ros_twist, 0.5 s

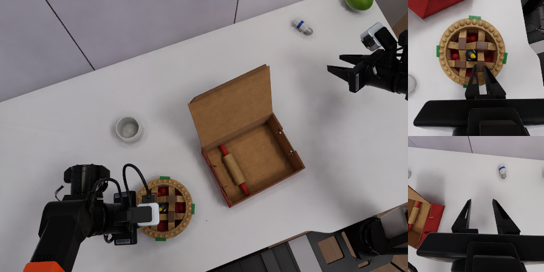R 401 -369 116, 70 34 -62, 30 -94 -18, 45. L 234 157 56, -15 -51 -85, -96 29 0, 13. Camera 171 51 843, 24 -9 -97, -36 -93 0

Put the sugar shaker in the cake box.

right_twist: {linear: {x: 0.181, y: -0.033, z: -0.121}, angular: {x: -0.14, y: -0.28, z: 0.02}}
right_gripper: {position: 0.046}
left_twist: {linear: {x: 0.001, y: 0.001, z: 0.000}, angular: {x: 0.01, y: 0.00, z: 0.00}}
left_gripper: {position: 0.000}
